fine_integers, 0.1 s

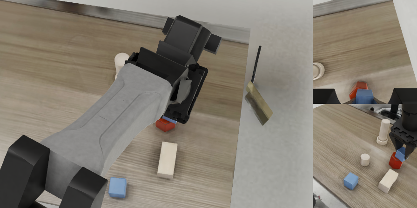R 299 -92 61, 39 -10 -92, -24 -97 0, 26. Camera -18 -127 827, 39 8 -92, 19 -98 0
29927,-9186,6056,30035,-3622,6262,2608

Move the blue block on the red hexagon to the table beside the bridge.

30517,-9430,7661,29863,-3607,6827,2012
